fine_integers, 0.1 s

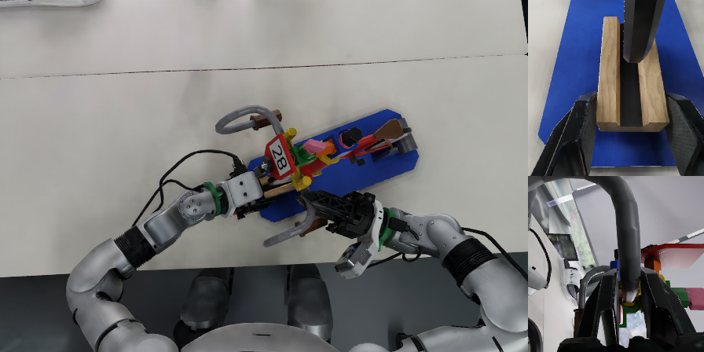R 239 -59 230, 27 93 26, 13 -31 94, 12. L 279 -6 27, 30 -82 -49, -94 -35 1, 40. Camera 176 -7 862, 15 2 -99, 3 -100 -1
23887,-5852,22963,4644,18154,24543,1196,27940,-553,2688,19003,-13078,10963,3991

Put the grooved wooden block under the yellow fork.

23889,-5861,22967,4644,18151,24534,0,28153,-1352,2602,18961,-13231,10972,0
